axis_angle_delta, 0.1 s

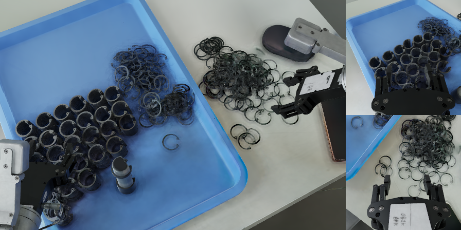R 443 -251 104, 40 45 -80, 74 -68 -2, 59. L 452 184 108, 86 -33 -40, -36 -93 1, 58. Camera 134 57 801, 42 -12 -90, -28 -96 0

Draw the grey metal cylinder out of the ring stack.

right position: -0.3 1.1 -0.5; rotation: -0.49 0.27 0.83 16.9; gripper: 4.9
left position: -6.0 -2.7 -1.5; rotation: -0.20 -0.46 -0.87 9.3; gripper: 5.2
